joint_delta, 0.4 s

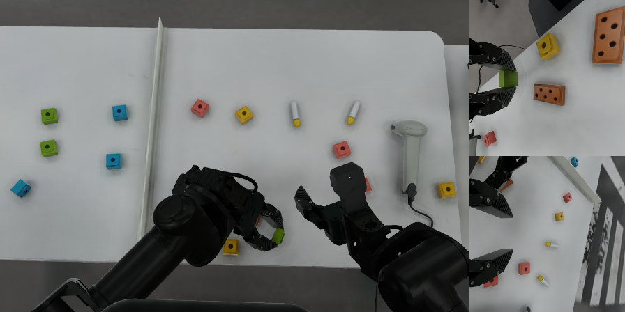R joints 6 -37 12 -126 -42 51 -16, 393 -188 112, 62 24 -74, 35 -94 0, 61. L joints -25 6 -44 -83 134 -16 78, 304 -103 39, -19 -48 -86, 93 -37 0, 31. Camera 116 -23 1155, 31 1 -95, 2 -100 0

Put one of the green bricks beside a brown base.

R500500500500500500500499 L477515466525527498471488
